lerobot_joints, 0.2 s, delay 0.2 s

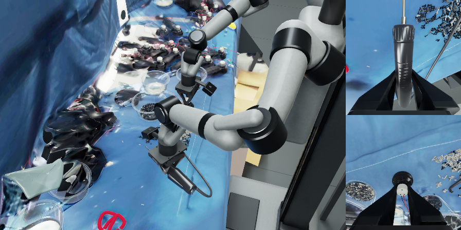R joints -55 36 -76 -95 -41 -24 -66, 388 -58 42, 0 -1 -100, 17 99 -1, 23. L joints -35 70 -47 -114 61 71 -2, 344 304 63, -1 -1 -100, -52 -85 1, 33. Camera 121 926 900, 23 -70 -68, -95 -32 0
{"right_j1.pos": -55.4, "right_j2.pos": 35.7, "right_j3.pos": -75.6, "right_j4.pos": -94.6, "right_j5.pos": -40.7, "right_j6.pos": -23.8, "right_j7.pos": -65.8, "right_grip.pos": 25, "left_j1.pos": -34.7, "left_j2.pos": 70.4, "left_j3.pos": -47.5, "left_j4.pos": -114.0, "left_j5.pos": 61.4, "left_j6.pos": 71.3, "left_j7.pos": -2.5, "left_grip.pos": 37}

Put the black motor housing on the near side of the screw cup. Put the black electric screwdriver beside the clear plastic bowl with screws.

{"right_j1.pos": -55.2, "right_j2.pos": 35.5, "right_j3.pos": -75.3, "right_j4.pos": -94.4, "right_j5.pos": -40.6, "right_j6.pos": -24.1, "right_j7.pos": -65.6, "right_grip.pos": 0, "left_j1.pos": -35.0, "left_j2.pos": 70.4, "left_j3.pos": -47.5, "left_j4.pos": -114.0, "left_j5.pos": 61.9, "left_j6.pos": 71.2, "left_j7.pos": -1.7, "left_grip.pos": 0}
